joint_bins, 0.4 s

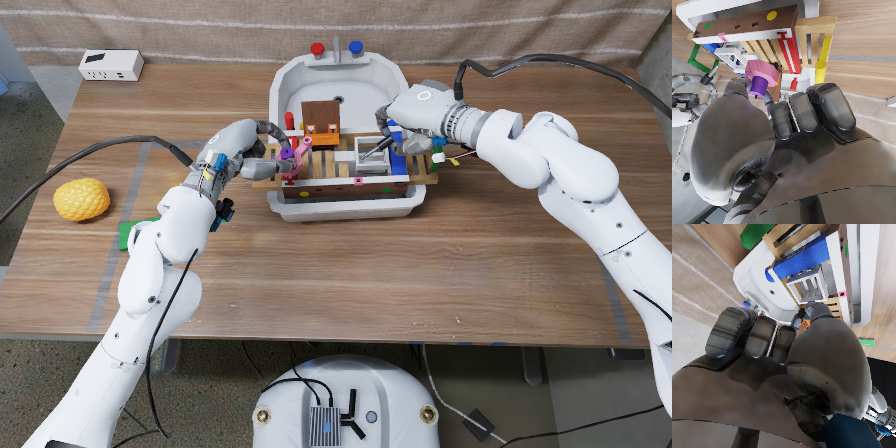R joints -14 -48 -42 -95 -33 13 29, 655 -87 209, 27 15 -95, -86 -41 -30, 14, tips -45 -150 231, -44 -170 231, -20 -142 134, 1 -143 131, 21 -149 123. L joints 43 34 20 -122 26 40 -25, 615 93 222, 22 -58 -79, 94 35 0, 20, tips -63 151 218, -63 180 219, -32 149 122, -11 150 120, 9 156 112. Camera 158 9 845, 46 1 -89, -1 -100 -1

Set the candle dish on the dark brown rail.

132 124 122 118 110 136 128 0 128 128 128 128 128 128 128 128 128 128 128 128 128 128 128 122 121 143 142 127 110 132 0 128 128 128 128 128 128 128 128 128 128 128 128 128 128 128
